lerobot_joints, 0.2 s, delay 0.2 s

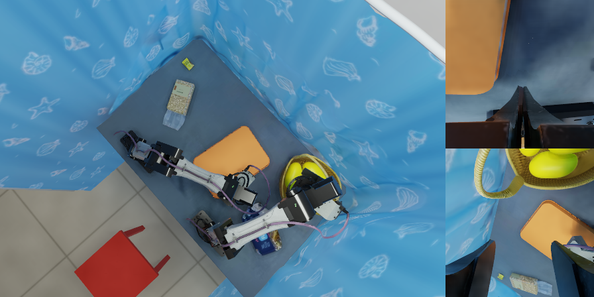R joints -15 101 123 -85 -2 60, 366 -290 314, 45 -8 -89, -86 -29 -41, 59. L joints -66 123 93 -53 2 -71, 138 -173 38, 1 -13 -99, 9 -99 13, 0. Camera 137 -149 1356, 10 11 -99, 74 -67 0
{"right_j1.pos": -15.2, "right_j2.pos": 101.0, "right_j3.pos": 123.3, "right_j4.pos": -85.2, "right_j5.pos": -2.3, "right_j6.pos": 59.8, "right_grip.pos": 68, "left_j1.pos": -65.9, "left_j2.pos": 123.0, "left_j3.pos": 93.2, "left_j4.pos": -53.1, "left_j5.pos": 2.3, "left_j6.pos": -70.9, "left_grip.pos": 0}

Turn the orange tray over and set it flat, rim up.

{"right_j1.pos": -15.2, "right_j2.pos": 101.2, "right_j3.pos": 123.2, "right_j4.pos": -85.1, "right_j5.pos": -2.2, "right_j6.pos": 60.1, "right_grip.pos": 70, "left_j1.pos": -65.9, "left_j2.pos": 123.9, "left_j3.pos": 90.1, "left_j4.pos": -49.2, "left_j5.pos": 2.5, "left_j6.pos": -71.1, "left_grip.pos": 0}
